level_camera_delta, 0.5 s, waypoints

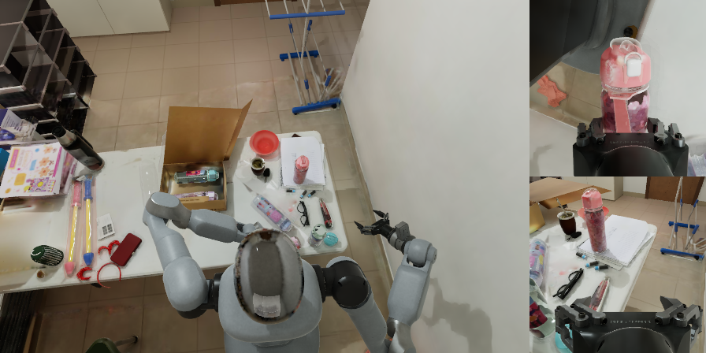R 422 1209 419, -39 61 69, 87 1 49, 102. L 44 1375 295, 39 92 -3, -40 20 89, 63. Camera 1404, -1 89 45, 100 1 0

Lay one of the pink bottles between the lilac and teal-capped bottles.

L495471504501499491459
